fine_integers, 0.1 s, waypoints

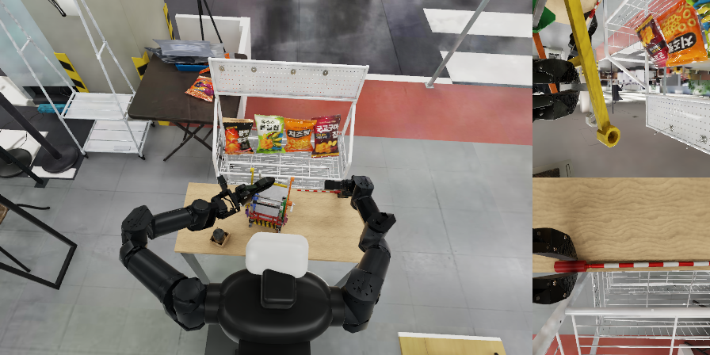R 641 -370 16, 36 4 -93, 93 -4 36, 18. L 525 -1 317, 53 -85 1, 1 2 100, 10. Camera -125 42 1408, 52 -1 -85, 2 -100 3
64124,-37008,1608,20730,20047,4320,1783,52494,-75,31711,15125,4439,4291,966

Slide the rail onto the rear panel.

62124,-37041,5609,20774,20030,4211,0,52491,125,31911,15135,4421,4293,0
